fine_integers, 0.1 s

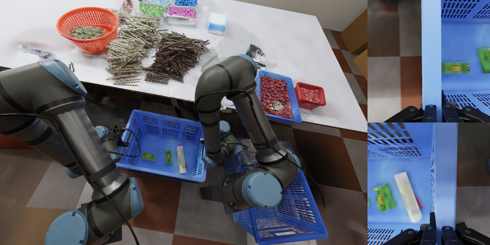R 317 -287 -242, 3 7 -100, -34 -94 -7, 5. L 402 279 -241, 11 -12 -99, -35 -94 7, 6. Camera 50 13 739, 42 -16 -89, -19 -98 9
31683,-28680,-24179,-30222,5365,-199,548,40194,27851,-24074,29911,-5284,1953,551

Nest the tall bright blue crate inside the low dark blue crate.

31567,-28759,-24796,-30257,5377,-170,31,40096,27868,-24778,29895,-5278,1920,26
